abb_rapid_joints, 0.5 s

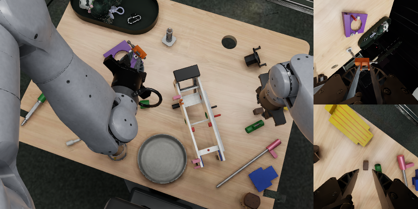R joints -44 -59 16 -65 150 -2 -68, 433 -177 46, 0 0 -100, -85 -53 1, 32. L joints 7 -64 64 -111 96 17 -84, 421 190 173, 89 12 -44, 21 76 62, 23. Camera 93 23 937, 27 9 -96, 33 -95 0
T_ROB_R: MoveAbsJ [-43.7,-58.8,16.4,-65.1,150.1,-2.3,-68.3], vmax, fine, tool0;
T_ROB_R: g_MoveTo 32.4;
T_ROB_L: MoveAbsJ [6.6,-63.8,64.3,-110.7,95.7,17.4,-83.9], vmax, fine, tool0;
T_ROB_L: g_MoveTo 22.8;

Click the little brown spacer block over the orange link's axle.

T_ROB_R: MoveAbsJ [-43.5,-58.8,16.5,-65.1,150.1,-2.2,-68.3], vmax, fine, tool0;
T_ROB_R: g_MoveTo 31.8;
T_ROB_L: MoveAbsJ [9.3,-63.3,55.6,-111.1,88.5,18.8,-86.1], vmax, fine, tool0;
T_ROB_L: g_MoveTo 0.0;
